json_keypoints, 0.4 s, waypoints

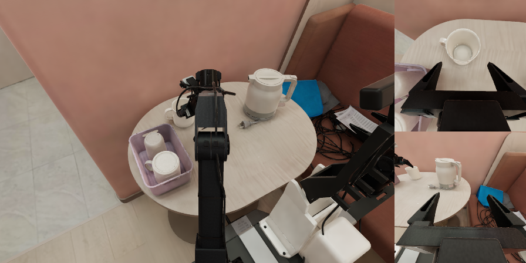R 125 -318 180, 100 2 -7, 2 -100 1, 101. L 501 124 120, 70 5 -71, 8 -100 1, 101. Camera -39 373 682, 58 -29 -76, -46 -89 -1
{"right": {"points": [5.0, -320.9, 188.8, 123.4, -258.0, 179.6, 126.0, -379.0, 180.7]}, "left": {"points": [417.1, 118.2, 205.6, 506.0, 64.2, 120.6, 496.3, 184.8, 119.9]}}

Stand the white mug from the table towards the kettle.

{"left": {"points": [464.7, 126.1, 167.9, 554.2, 73.1, 82.8, 543.5, 193.6, 82.5]}}
